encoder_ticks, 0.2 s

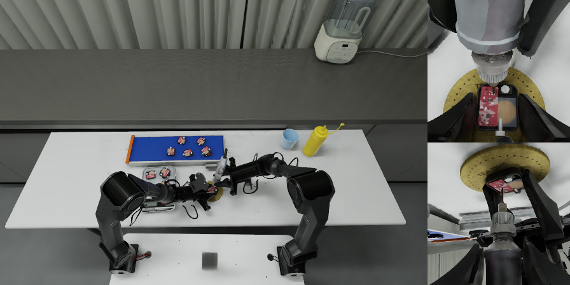R joints 16 105 -49 78 56 51, 267 -31 89, -3 84 -55, -100 1 7, 33. L joints -44 107 -35 30 -30 -12, 252 -6 18, 36 -66 -66, -89 -45 -4, 36. Camera -133 -25 933, 57 1 -82, 1 -100 0
2231,3240,1490,2931,2684,2629,33,1545,3262,1655,2392,1706,1915,36

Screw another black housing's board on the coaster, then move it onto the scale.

2181,3125,1524,2912,2705,2679,8,1557,3209,1674,2409,1708,1901,25
